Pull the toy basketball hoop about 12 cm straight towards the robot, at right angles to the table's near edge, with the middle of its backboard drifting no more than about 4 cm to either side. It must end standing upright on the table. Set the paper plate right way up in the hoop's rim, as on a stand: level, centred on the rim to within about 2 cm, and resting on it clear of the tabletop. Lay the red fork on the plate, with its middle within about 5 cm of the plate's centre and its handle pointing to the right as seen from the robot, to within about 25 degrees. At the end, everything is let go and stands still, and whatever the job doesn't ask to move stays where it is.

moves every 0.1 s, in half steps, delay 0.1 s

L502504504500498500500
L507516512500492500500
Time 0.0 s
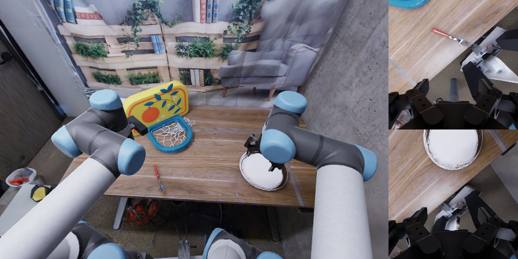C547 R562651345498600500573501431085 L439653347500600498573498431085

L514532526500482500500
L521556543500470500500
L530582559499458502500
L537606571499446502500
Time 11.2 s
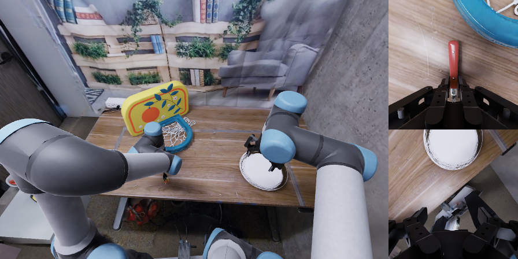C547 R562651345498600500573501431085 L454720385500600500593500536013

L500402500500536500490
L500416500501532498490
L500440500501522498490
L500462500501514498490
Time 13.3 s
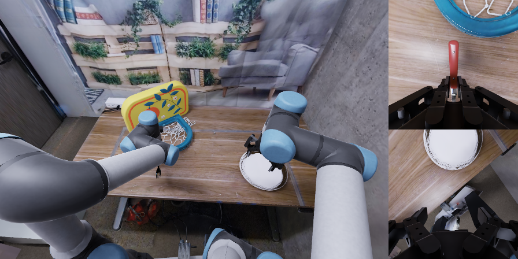C547 R562651345498600500573501431085 L450705385500600500599500513013

L378496466500552500490
L366496458500556500490
L362496451500560500490
L361498445500562500490
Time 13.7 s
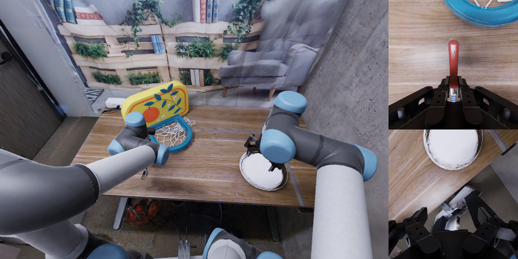C547 R562651345498600500573501431085 L437704381500600500600500492013

L364498440500562500490
L373500438500560500490
L384500439500556500490
L401502443500548500490
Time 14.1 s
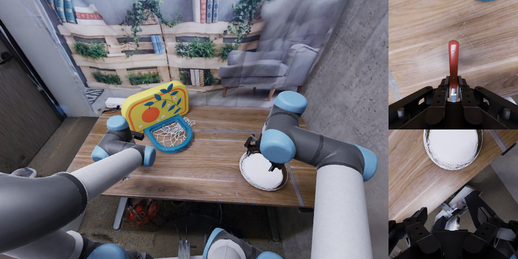C547 R562651345498600500573501431085 L421703375500600500594500467013

L420502451500540500490
L442502461498530499490
L463502473498518499490
L478502483498510499490
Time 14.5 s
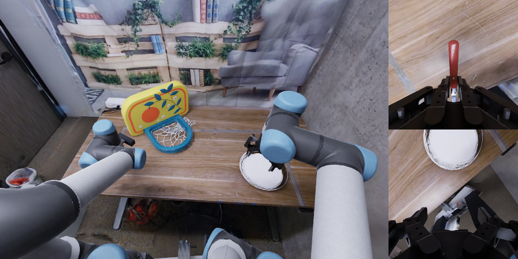C547 R562651345498600500573501431085 L411703369500600501587500451013

L488502489
L493502493
L497504493
L499504494
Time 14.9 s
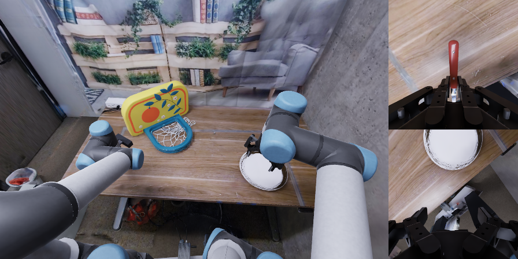C547 R562651345498600500573501431085 L409703368500600500586500448013

L499504494
hold
hold
hold
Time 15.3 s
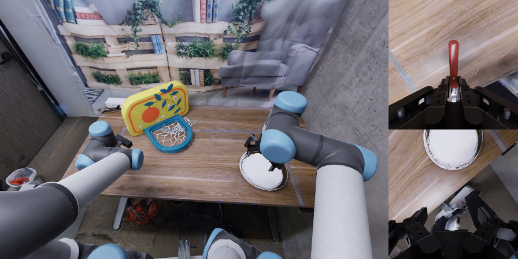C547 R562651345498600500573501431085 L409704368500600500586500448013

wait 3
R499500504
R496500514500504500500
R492500530500508500500
R486500553500512500500
R477502576500518500500
R467506599500522500500
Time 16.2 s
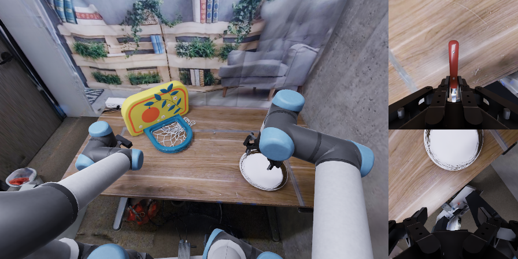C547 R561651348498600499571501429085 L409704367500600500586500448013

R453512620501528498500
R436520638499532497500
R418530654499536497500
R398542665499540497500
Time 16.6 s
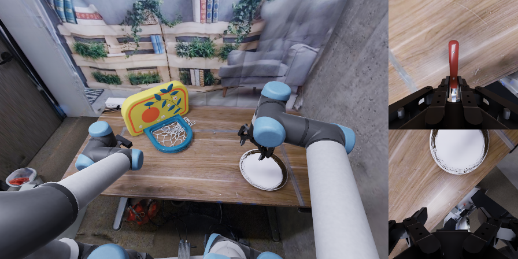C547 R557653361498600499563501422085 L409704367500600500586500448013

R377556673501542498500
R353572676501544498500
R331588673501546498500
R361572631501534498500
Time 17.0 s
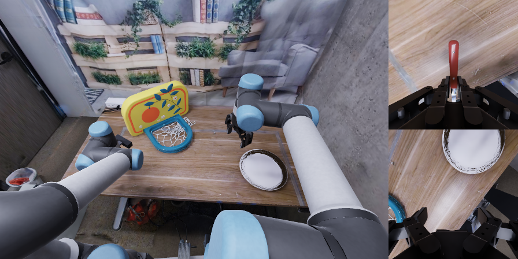C547 R543659381499600499549500413085 L409704367500600500586500448013

R347584624501536498500
R331596615501536498500
R306612613501538498500
R341592586501530498500
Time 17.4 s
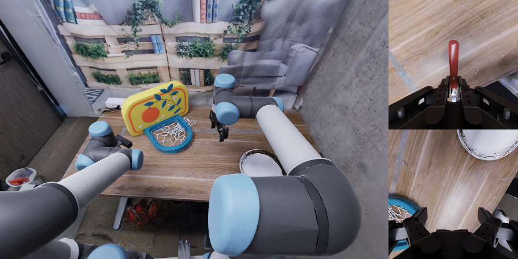C547 R524669396499600499534499406085 L409704368500600500586500448013

R328604577500532500500
R318612566500532500500
R302624557501534498500
R293634546501534498500
